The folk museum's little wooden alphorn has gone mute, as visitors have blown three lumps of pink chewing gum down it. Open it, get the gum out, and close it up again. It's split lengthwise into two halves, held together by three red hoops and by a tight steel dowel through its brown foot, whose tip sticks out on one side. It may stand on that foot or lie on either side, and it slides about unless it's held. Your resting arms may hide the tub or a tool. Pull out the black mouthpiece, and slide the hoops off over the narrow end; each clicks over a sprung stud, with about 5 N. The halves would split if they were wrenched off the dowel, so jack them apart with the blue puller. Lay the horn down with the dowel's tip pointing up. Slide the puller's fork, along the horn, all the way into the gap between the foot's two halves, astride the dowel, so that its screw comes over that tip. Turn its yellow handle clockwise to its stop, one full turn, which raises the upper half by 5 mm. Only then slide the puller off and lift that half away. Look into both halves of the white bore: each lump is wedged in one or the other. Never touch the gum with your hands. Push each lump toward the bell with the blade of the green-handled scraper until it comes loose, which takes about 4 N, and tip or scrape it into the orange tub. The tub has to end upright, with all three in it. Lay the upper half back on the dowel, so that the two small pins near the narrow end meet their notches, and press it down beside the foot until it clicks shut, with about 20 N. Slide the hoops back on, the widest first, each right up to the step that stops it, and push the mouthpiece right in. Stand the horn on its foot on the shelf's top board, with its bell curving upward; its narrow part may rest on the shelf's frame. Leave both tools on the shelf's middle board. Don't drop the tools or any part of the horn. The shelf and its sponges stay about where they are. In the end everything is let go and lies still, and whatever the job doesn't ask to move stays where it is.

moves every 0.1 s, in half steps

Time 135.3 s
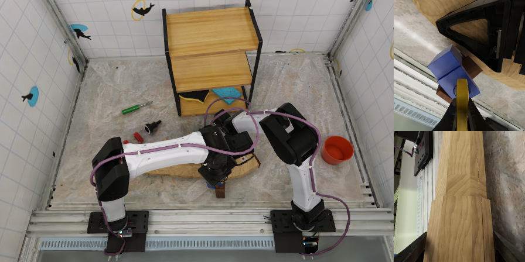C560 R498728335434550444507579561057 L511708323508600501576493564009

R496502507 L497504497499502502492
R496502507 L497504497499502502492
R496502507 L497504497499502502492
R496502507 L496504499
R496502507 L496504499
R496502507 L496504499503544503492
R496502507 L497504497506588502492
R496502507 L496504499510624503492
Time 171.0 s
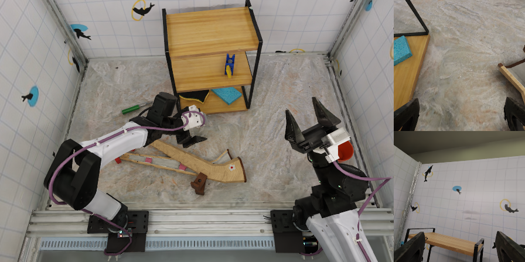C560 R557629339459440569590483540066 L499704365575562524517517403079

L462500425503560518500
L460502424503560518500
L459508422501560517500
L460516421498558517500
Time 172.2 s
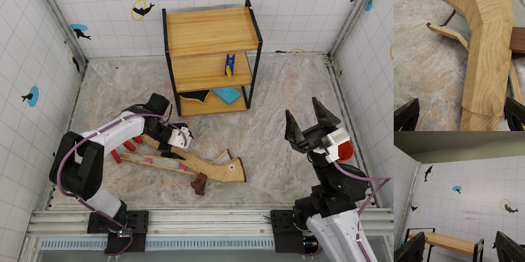C560 R557629339459440569590483540066 L487713350565575490465518408079

L488498471490516502500
L487500473489516504500
L491494474490512502500
L494488474492510501500
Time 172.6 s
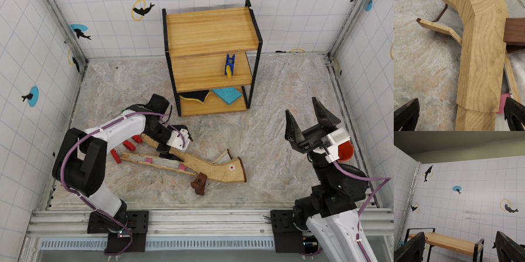C560 R557629339459440569590483540066 L485716350563576487461516409079

L495484475492508501500
L495484475490506499500
L497484476490506499500
L497484476490506499500
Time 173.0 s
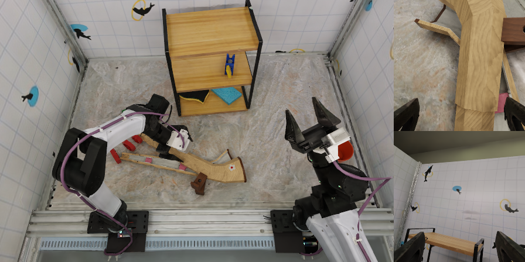C560 R557629339459440569590483540066 L485715349563576486460516410079

L497484479490504499500
L496490480492504501500
L496494483492502501500
L498496487
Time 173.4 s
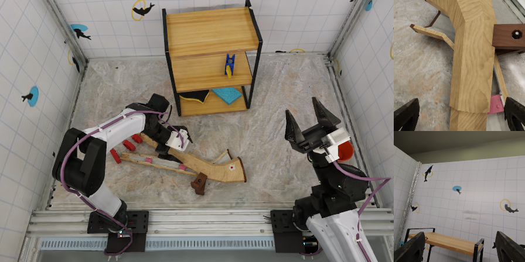C560 R557629339459440569590483540066 L485714347563576482458513410079

L498496493
hold
hold
L500498503
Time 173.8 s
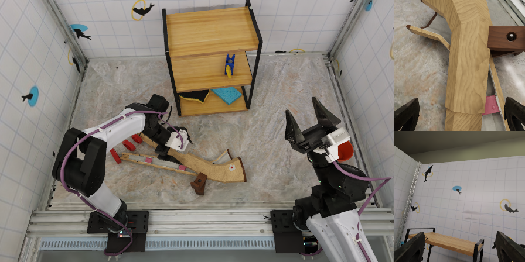C560 R557629339459440569590483540066 L485714346563575481458512410079

L500498503
L500498503
L500498503
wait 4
L514512496497506503500
L528526489493510505500
L542548478487518510500
L549568468478522513500
L535562475481516513500
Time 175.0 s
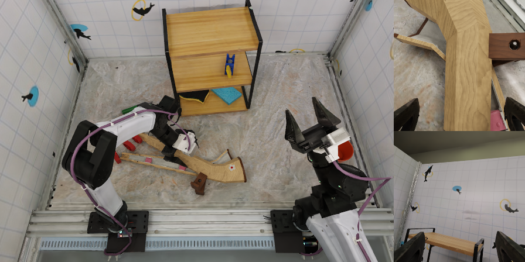C560 R557629339459440569590483540066 L490718345559576473452507413079

L524548481487512510500
L518540482488510508500
L516534485492508506485
L509530484492506506485
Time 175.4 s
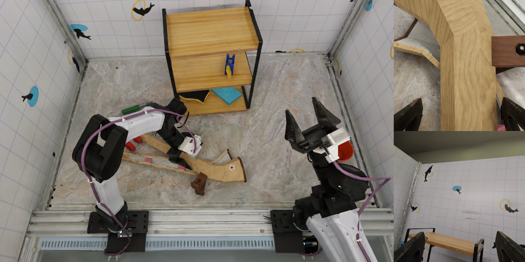C560 R557629339459440569590483540066 L493722343556576467447502415070

L503522487493504505492
L502520491493502505500
L502522491493502505500
L502522491493502505500
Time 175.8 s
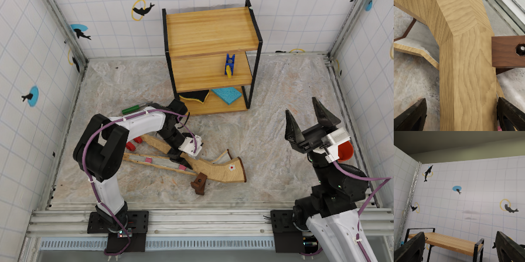C560 R557629339459440569590483540066 L493723343555576466447500415066

L501518490496502505476
L501510493497502503476
L500504497500500500487
L500504497499500502488
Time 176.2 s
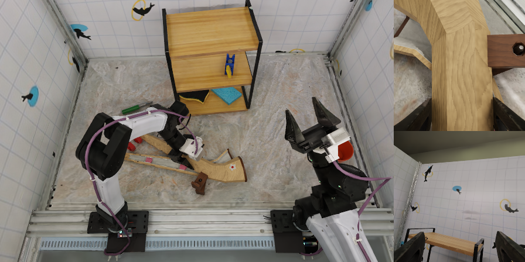C560 R557629339459440569590483540066 L493724342554576464446499416054

L500504497499500502488
L498502499502500501490
L500500500506498502490
L498496499509498502490
L497490497510498501490
L493482496509498502490
L490474494509498502490
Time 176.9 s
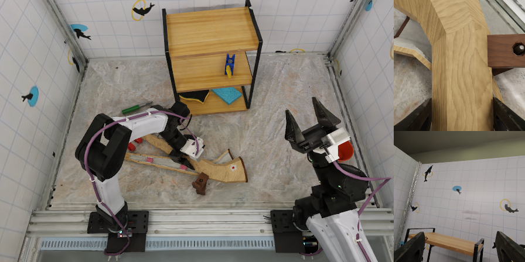C560 R557629339459440569590483540066 L494724342554577465446500416054

L490464494509496502490
L488456495507496501490
L488454495506496502490
L489458498504496501490
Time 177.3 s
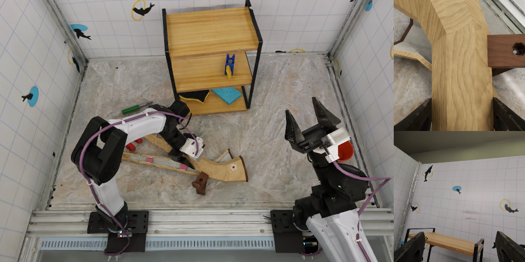C560 R557629339459440569590483540066 L494721341554578467445503416054

L490464499
L492466501
L492466501
L493468502
L493468502
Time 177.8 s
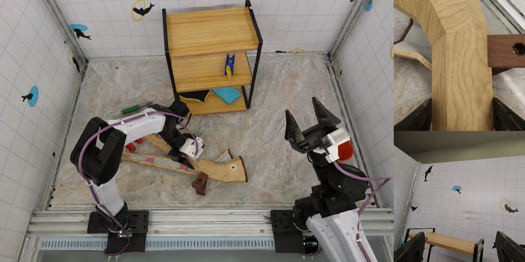C560 R557629339459440569590483540066 L494721341554578468445503416054

L493468502
L495472503
L497482503
L499494504
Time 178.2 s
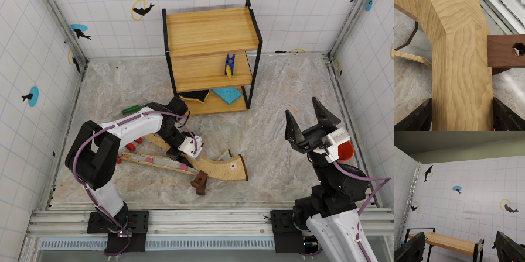C560 R557629339459440569590483540066 L493717341554578469446504416054

hold
hold
hold
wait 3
L501484498497498500490
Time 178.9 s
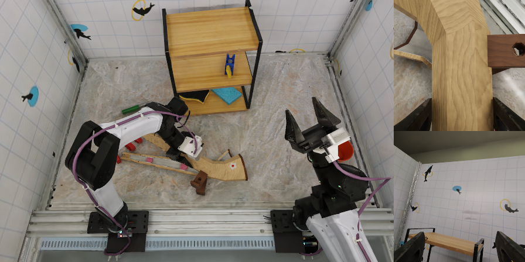C560 R557629339459440569590483540066 L493716341554578469446504416054

L500466494493496502490
L518440494484486500490
L535422493477478496490
L554414489468470491490
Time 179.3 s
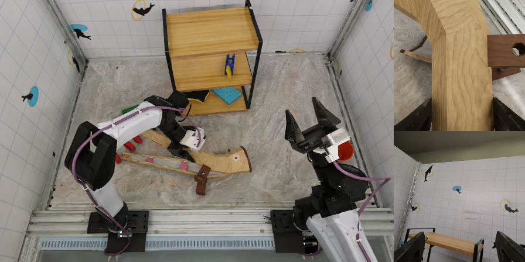C560 R557629339459440569590483540066 L496709343556578471453501412054

L569414480461468487490
L573418476455468482490
L574422479452466482490
L570424486452468480490
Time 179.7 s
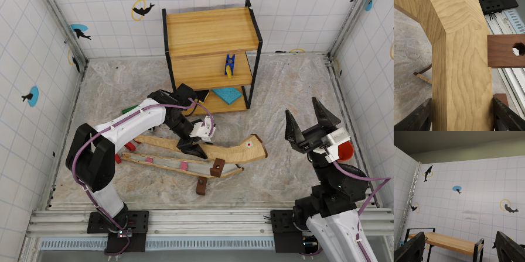C560 R557629339459440569590483540066 L505699342563570468469485406054

L572422493453468478490
L574418500453470475490
L574416503454472474490
L574412506451474474490
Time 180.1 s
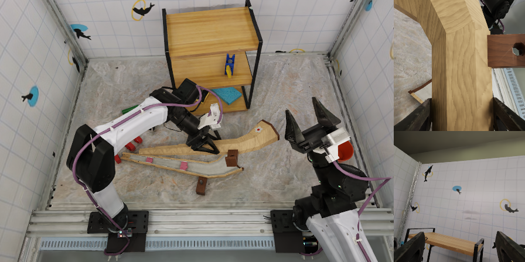C560 R557629339459440569590483540066 L513689342573559466485466407054

L573412507451476474490
L570412510453480475490
L566414512453484475490
L562416514454486477490
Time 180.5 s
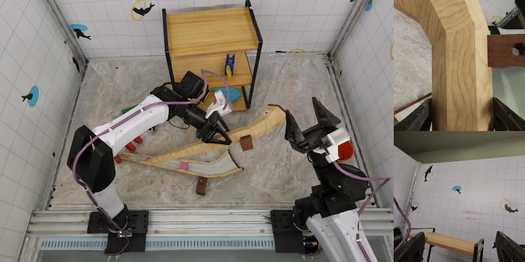C560 R557629339459440569590483540066 L521678343582547466495446416054

L558420515454488479490
L555426516456490481490
L554428517456494481490
L551428517457496482490
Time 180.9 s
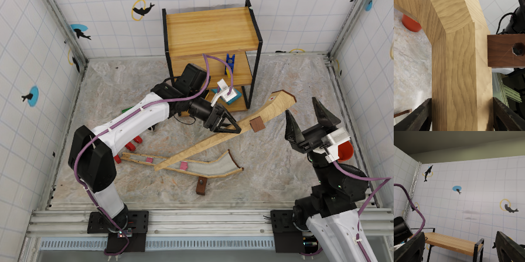C560 R557629339459440569590483540066 L527667346587535465500429430054

L550426519459496483490
L545426518461498485490
L542424515463500484490
L542426512465502486490
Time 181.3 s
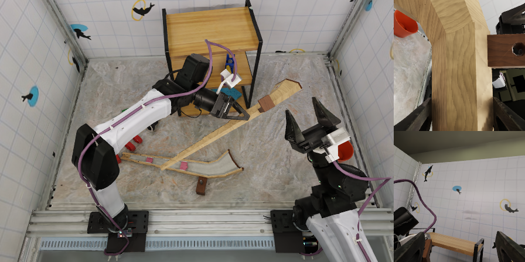C560 R557629339459440569590483540066 L531657349590525464502415447054

L541426511465502486490
L539428507466502487490
L536428504468504488490
L534428503471504488490
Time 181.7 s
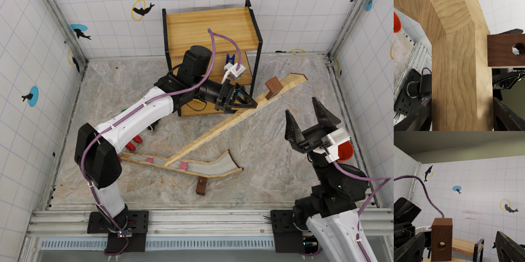C560 R557629339459440569590483540066 L535649350591517463503407464054

L533428502474504488490
L528440501481506489490
L527450502488506487490
L523468504496506489490
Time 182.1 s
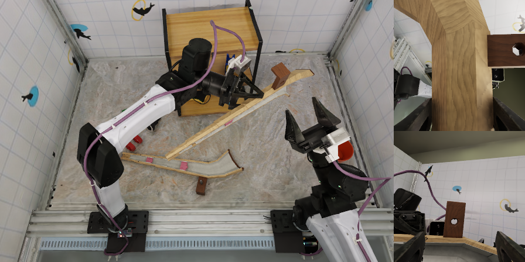C560 R557629339459440569590483540066 L537639349592509461502402481054

L519482503503504490490
L517490504508504488490
L516494503510504488490
L516494503512504489490
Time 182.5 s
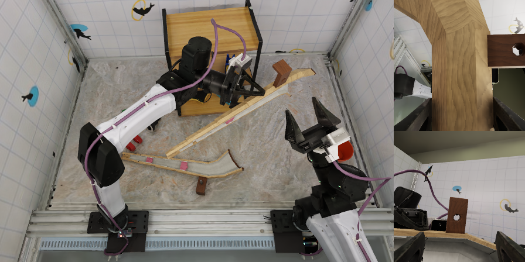C560 R557629339459440569590483540066 L538638349592508461501401484054

L516498503512504489490
L513498503512502489490
L507494504512502489490
L503490503511500491490
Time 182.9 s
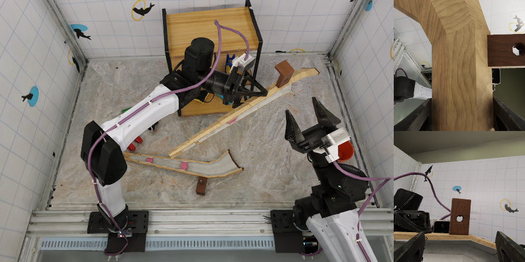C560 R557629339459440569590483540066 L539638350591506460498402481054

L502494501507500495490
hold
hold
hold
R496494507
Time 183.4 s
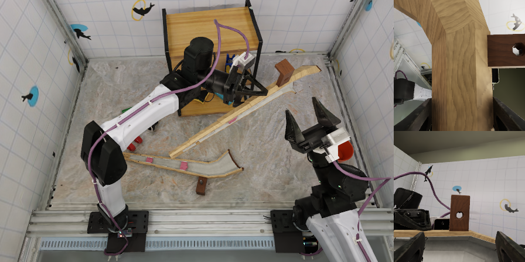C560 R557629339459440569590483540066 L540637350591506460497402479054

R493488515498498499500
R488484529496496499500
R484474537494496498500
R481456528498494499500
